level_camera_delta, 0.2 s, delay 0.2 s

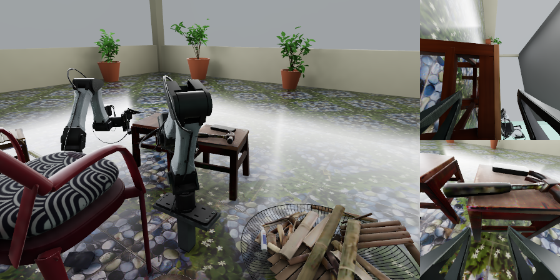R -83 422 973, 35 46 82, 93 -8 -35, 63. L -401 437 1373, 99 0 15, 0 -100 1, 93. Camera 661, 0 37 93, 100 0 0

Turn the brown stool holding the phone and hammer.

R472532503519500505499 L500501500500500500501
